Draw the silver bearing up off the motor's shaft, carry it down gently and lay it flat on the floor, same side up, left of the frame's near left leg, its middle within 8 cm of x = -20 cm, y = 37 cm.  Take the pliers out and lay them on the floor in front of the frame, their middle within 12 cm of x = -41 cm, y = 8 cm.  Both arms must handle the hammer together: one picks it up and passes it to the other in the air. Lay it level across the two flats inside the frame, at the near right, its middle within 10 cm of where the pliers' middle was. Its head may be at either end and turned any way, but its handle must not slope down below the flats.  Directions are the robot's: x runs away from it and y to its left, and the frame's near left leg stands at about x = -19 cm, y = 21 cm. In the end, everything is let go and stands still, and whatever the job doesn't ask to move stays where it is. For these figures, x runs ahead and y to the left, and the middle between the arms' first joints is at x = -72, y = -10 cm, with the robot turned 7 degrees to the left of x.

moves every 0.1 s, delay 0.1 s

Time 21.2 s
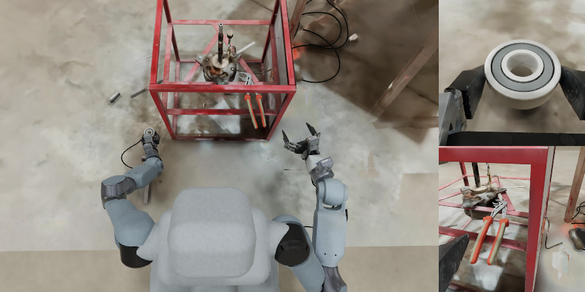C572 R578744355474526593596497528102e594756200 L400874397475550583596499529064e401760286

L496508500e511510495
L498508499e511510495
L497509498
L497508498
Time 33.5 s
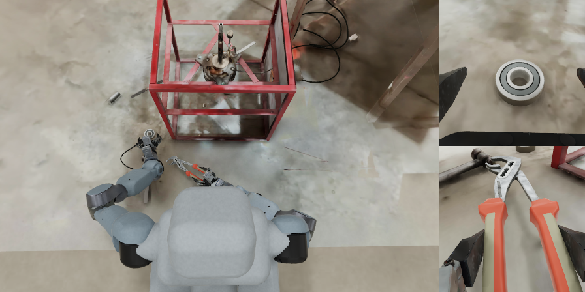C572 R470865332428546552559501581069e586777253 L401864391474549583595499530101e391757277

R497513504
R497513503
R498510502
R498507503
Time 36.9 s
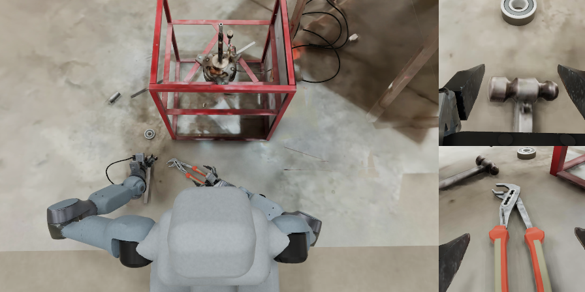C572 R473860330427544552558500582101e591774251 L402861356497569572600501504070e369736261

R504507496 L502498462497503499500
R504507496 L502497466497502499500
R504507497 L501498469497502500500
R504506497 L502498476
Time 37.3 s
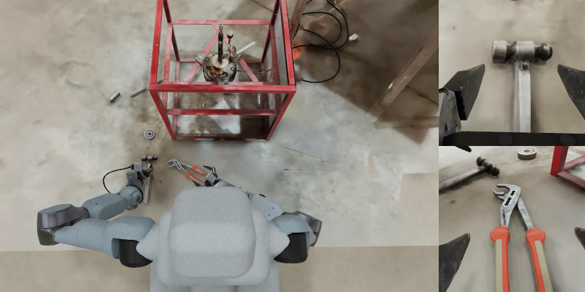C572 R473860330427544552558500582101e591775251 L402860342500572570600500500070e365730256

R504506497 L500499486e498497491
R504507497 L500500488e498497492
R504507497 L499499489499501500500
R504506497 L499499488
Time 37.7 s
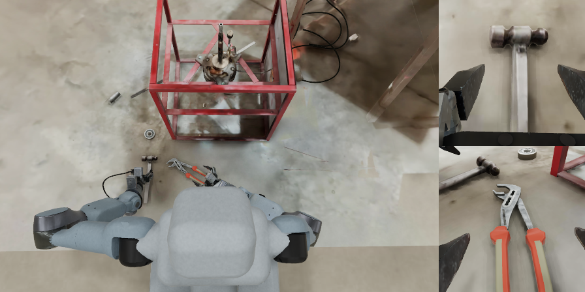C572 R473860330427544552558500582101e591775251 L403860336501573569600500499070e364728254

R504506497 L499499490
R504507497 L500499490
R504507497 L499499491
R505507497 L499499491499501500500
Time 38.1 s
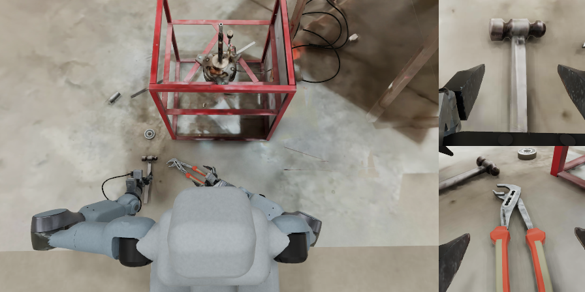C572 R473860330427544552558500582101e591775251 L403859332502573568600500498070e363726253

R504506497 L499499491
R504506497 L499500494
R504507497 L500501497
R504507497 L499500499
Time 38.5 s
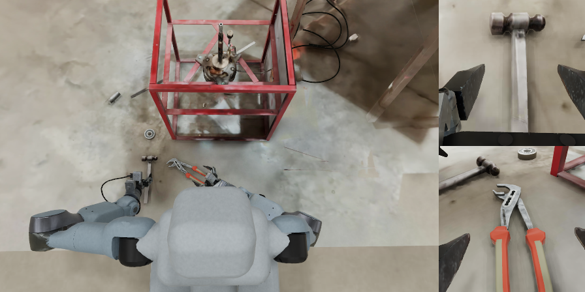C572 R473860330427544552558500582101e591775251 L402859330502574568600499497070e363726252

R504506497
R504506497
R504507497
R504507497
R505507497
R504506497
R504506497
R504507497
R504507497
R504506497
R504506497
R504507497
R504507497
R505507497
R504506497
R504506497
R504507497
R504507497
R504506497
R504506497
R504507497
R504507497
R505507497 L501515503
R504506497 L501527505
R504506497 L500528505
R504507497 L497522505
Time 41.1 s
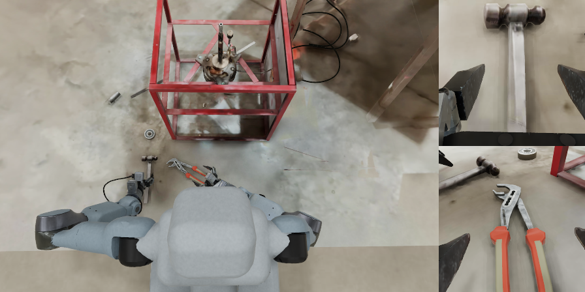C572 R473860330427544552558500582101e591775251 L403867331503574568600499497070e366731253

R504507497 L498519505500499500500
R504506497 L499516505
R504506497 L498512505
R504507497 L498509505
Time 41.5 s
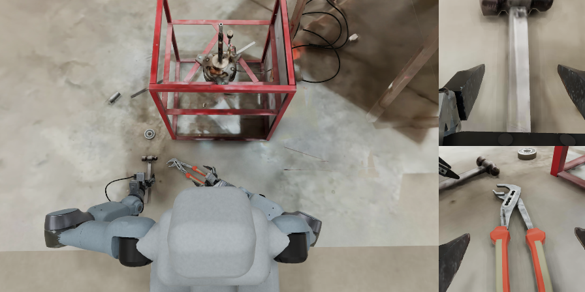C572 R473860330427544552558500582101e591775251 L403873332503574567600499497070e368737254

R504507497 L499508504
R505507497 L500507504
R504506497 L500507504
R504506497 L500507504
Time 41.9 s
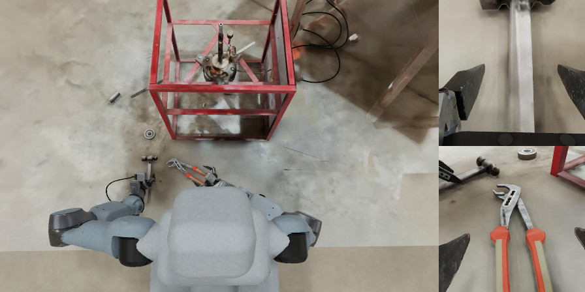C572 R473860330427544552558500582101e591775251 L403876333502574567600499498070e370739255

R504507497 L500505504
R504507497 L499502503e503505496
R504506497 L500500503e502503496
R504506497
